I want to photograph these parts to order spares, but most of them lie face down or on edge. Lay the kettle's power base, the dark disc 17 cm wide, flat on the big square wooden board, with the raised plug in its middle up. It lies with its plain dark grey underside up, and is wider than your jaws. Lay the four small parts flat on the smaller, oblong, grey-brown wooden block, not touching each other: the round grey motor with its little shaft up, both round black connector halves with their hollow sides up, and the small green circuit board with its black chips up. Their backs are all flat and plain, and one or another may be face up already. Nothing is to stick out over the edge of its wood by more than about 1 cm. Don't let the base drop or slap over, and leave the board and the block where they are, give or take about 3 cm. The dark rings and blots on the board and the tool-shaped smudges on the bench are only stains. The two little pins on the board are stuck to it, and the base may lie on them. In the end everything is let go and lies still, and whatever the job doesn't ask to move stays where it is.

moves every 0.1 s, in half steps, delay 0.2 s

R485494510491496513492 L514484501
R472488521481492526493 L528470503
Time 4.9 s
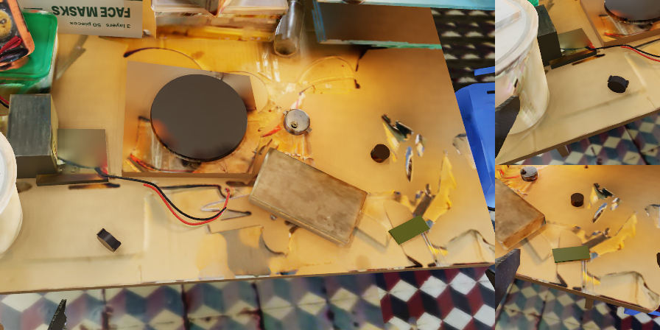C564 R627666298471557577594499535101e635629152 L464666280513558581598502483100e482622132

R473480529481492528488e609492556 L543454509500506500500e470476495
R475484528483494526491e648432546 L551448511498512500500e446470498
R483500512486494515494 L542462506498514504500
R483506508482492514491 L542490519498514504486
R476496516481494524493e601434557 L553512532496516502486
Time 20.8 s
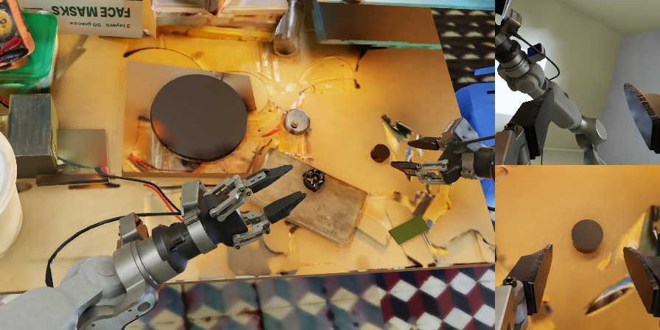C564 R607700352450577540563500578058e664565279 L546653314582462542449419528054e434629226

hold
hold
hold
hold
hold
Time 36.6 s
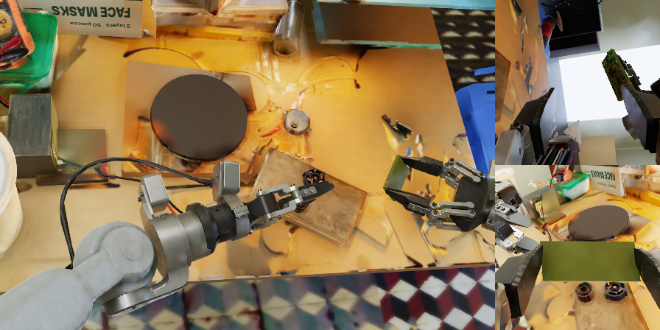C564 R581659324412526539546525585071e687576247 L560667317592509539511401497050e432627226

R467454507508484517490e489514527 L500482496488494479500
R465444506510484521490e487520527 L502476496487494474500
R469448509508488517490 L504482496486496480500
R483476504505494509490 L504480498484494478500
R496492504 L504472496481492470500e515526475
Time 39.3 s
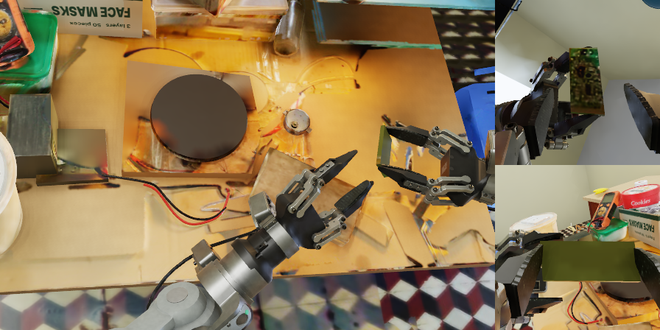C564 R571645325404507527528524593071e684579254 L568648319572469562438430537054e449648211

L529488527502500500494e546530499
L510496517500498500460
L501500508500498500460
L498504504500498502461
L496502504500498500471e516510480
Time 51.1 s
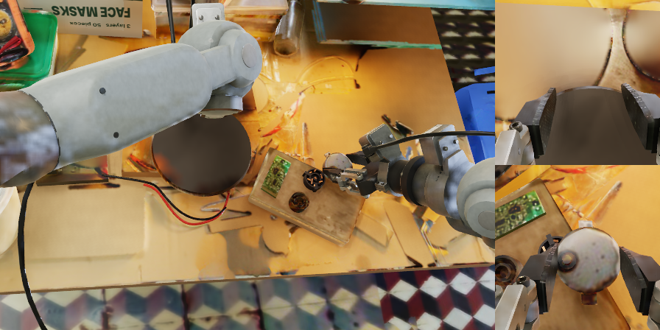C564 R574694339466582546580500560047e664571281 L516696366503593537599493510050e455590278

R514518445498508500490 L497476472506486483500
R508528459e511522491 L500482466506486481500
R509534475e507528495 L500476458511478475500
R510540479 L490478445511474471500
R507534493 L500480440509476471500
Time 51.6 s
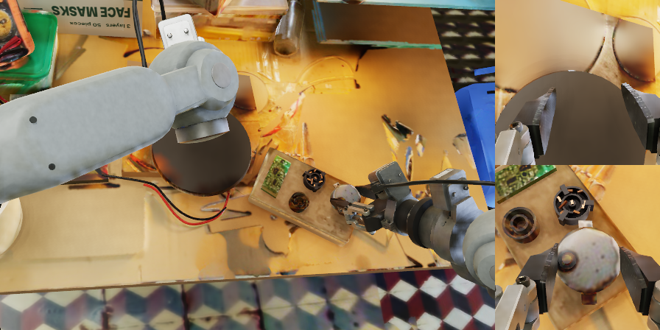C564 R578699326469582548584500554047e668575277 L515688360513587547592471528050e442591267

R504520498500500500514 L500484440509476471500
R502508498500500500513 L500488442511476471500e452534423
R502502498500502500511 L497494437511476471500e456538419
R502502498 L497496437511476471500
R505482494 L495500437509476471500
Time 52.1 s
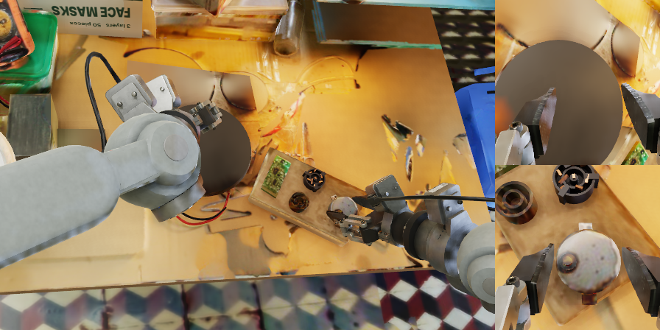C564 R579702325469582548584500554057e668578277 L514684348521578558575448541050e430595252

R505462490 L497502437509476471500
R515442492504500502500 L494506439509476473500
R521432488508500505500 L496510441509476473500
R517454488506502505500 L496510459506484483500e491530449
R524458486505502507506 L496512463503488486500e495532451
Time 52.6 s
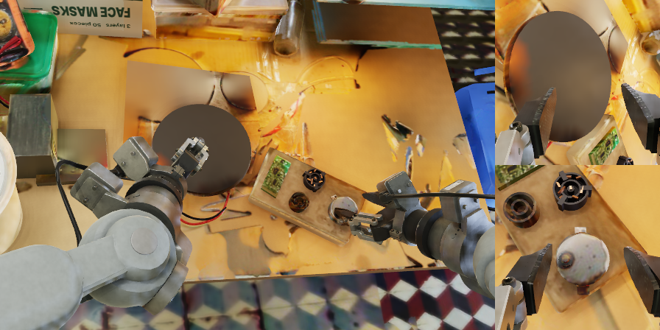C564 R581694324469581550584499554058e672574272 L512683334525565571549428549050e423602235

R539452488507500507506 L493508469508484483500
R547452489508502505505 L492514463506482483500
R547454489510502505505 L494522461504482482500
R554454488509502507500 L494522465506482481500e506542446
R556460488507504507500 L494526465506484483500e508546441
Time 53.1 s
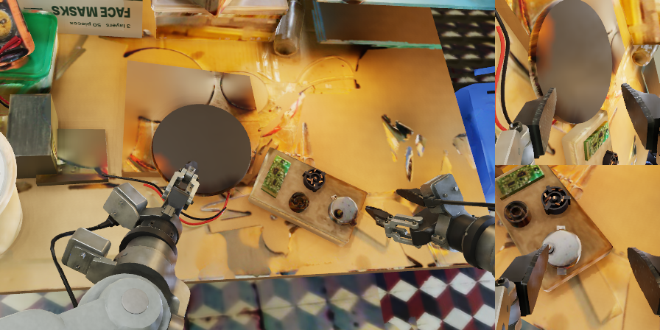C564 R590683322465576555584499554064e684573251 L512686326524557579530419550050e422609225

R555462494509504507500 L492544477503486486500
R557462494509502507500 L497558490503490490500
R557466494507504507500 L496560496503492494500
R534474502507504507500 L496540496e519540468
R526480501506502505500 L496516498e512528465
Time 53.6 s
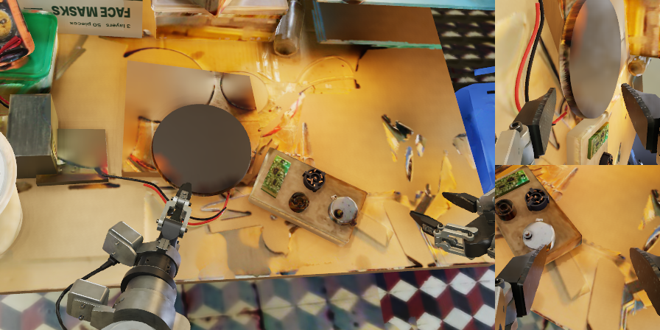C564 R605673319462569561585500553067e692585214 L512696321522550584513413548050e425619215

R528486497 L494504501
R534488500504502502500 L496500502
R526490499
R522494498 Le506510483
R518492500 Le506514479
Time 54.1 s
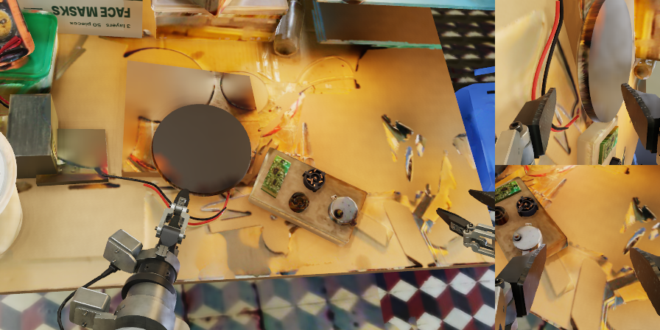C564 R611669318460566564585500553067e690590198 L511698320521550584512413548050e427624211

R516494500502502500500
R514496499
R510496497
R512494499502500502500
R510496499 Le508514477
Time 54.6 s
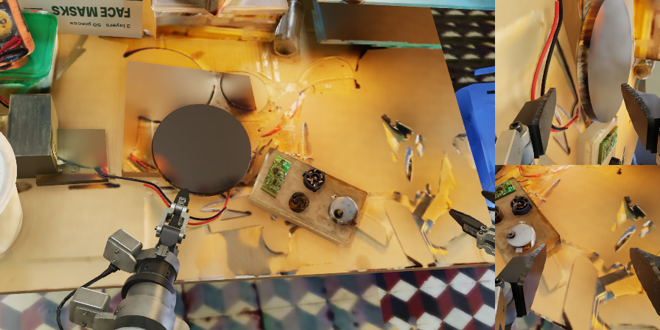C564 R615668318461565565585500552067e689591194 L511698320521550584512413548050e428625209

R508500501 Le508514479
hold
hold
hold
hold
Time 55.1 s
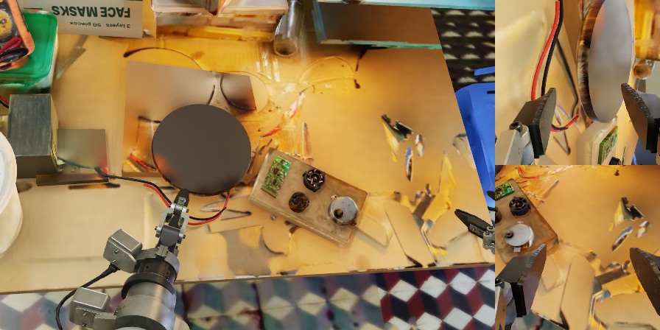C564 R616667318460565565585500552067e688591192 L511698320521550584512413548050e429627208

L507514527
L515528552
L510518543
L506514543e528536503
L511518549e536544504
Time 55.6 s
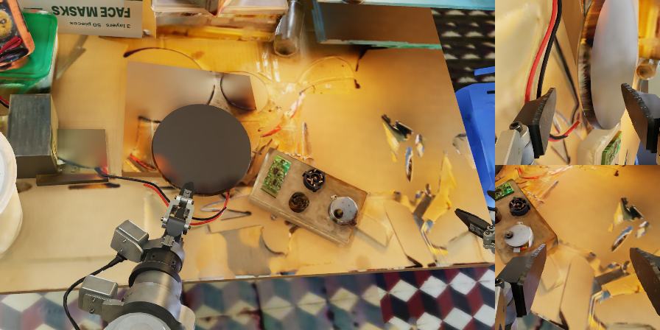C564 R616667318460565565585500552067e688591192 L513701326521550584512413548050e432631210

L509514549
L502512538
L500496522506500499494
L499486508512500497494e515518473
L496484496519500496489e517522454
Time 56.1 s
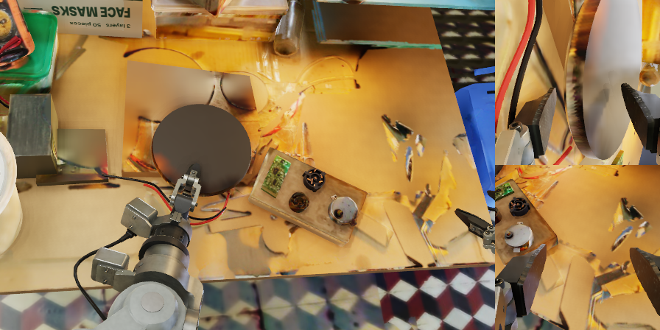C564 R616667318460565565585500552067e688591192 L516704335522549584512413548050e438638212

L497482494525498493492
L495482493527498493487
L497482494527498493491
L496486496523500494486
L498492498517500496490
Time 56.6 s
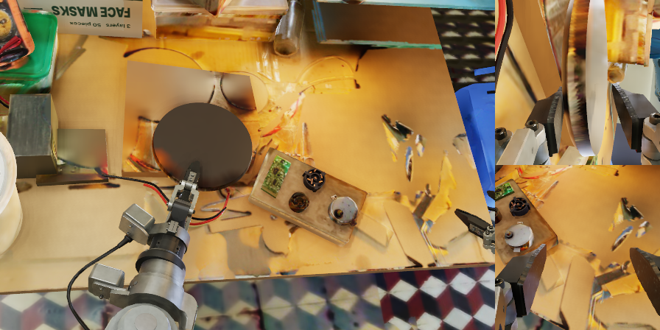C564 R616667318460565565585500552067e688591192 L516698335524530593507405529034e441642204

L496496502508498499471e518516478
L498498500504500498476e516514482
L496498502500500498484
L496498502500498500484
L498478502500498502484
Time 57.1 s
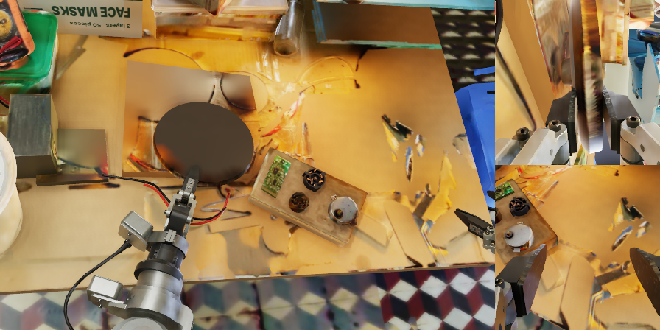C564 R616667318460565565585500552067e688591192 L516697334525519595504402519017e444644200

L498460502
L500456502506504517490
L499462506511508531490
L502472504510510537490e492492501
L504474502510510537490e496496496
